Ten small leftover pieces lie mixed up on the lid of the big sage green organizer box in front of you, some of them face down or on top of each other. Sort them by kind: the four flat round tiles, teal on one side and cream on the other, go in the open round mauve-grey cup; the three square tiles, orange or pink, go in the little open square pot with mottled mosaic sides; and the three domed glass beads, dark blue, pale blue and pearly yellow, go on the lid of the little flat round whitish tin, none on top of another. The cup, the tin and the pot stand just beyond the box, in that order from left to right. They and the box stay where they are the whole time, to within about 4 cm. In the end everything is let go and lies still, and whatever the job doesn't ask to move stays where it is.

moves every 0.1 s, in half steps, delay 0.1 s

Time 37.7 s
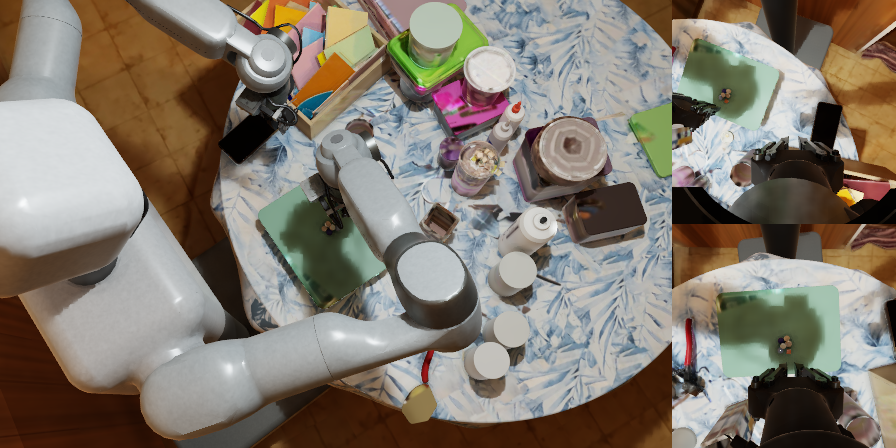C574 R503824352500600500449500586015e535697281 L470806391500600500417500555020e394701427

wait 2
R496510498500504500506
R495518496500506500506
R492524493
R495528491500504500500
R497530492
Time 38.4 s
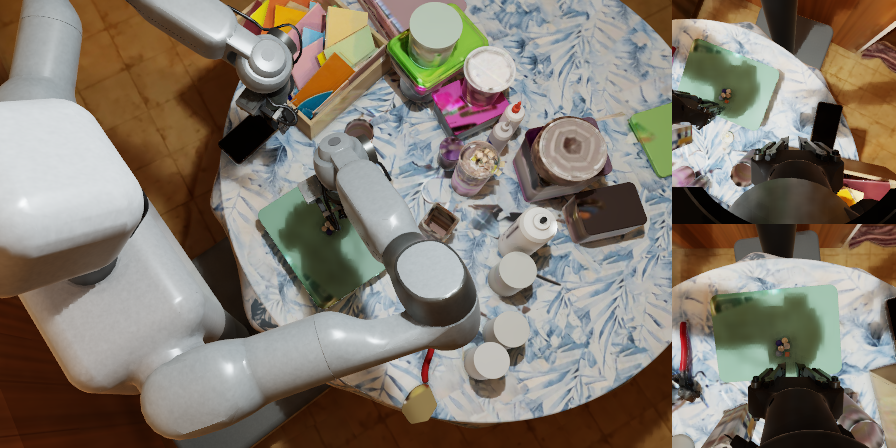C574 R502828352500600501451500587021e535699282 L470806391500600500417500555020e394701427

R497530492
R499522496
R502514496e503520498
R497508492e504516495
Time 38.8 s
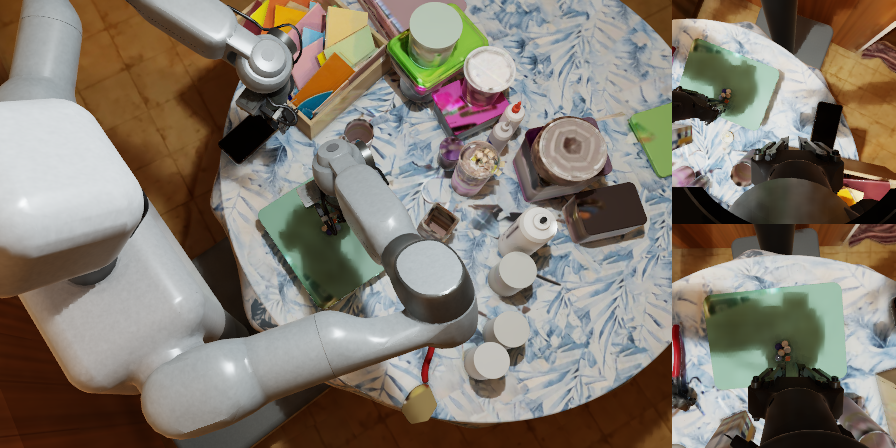C574 R501832351500600500452500587021e535702283 L470806391500600500417500555020e394701427

R487504490
R486500488
R487500490
R492502493500502500487
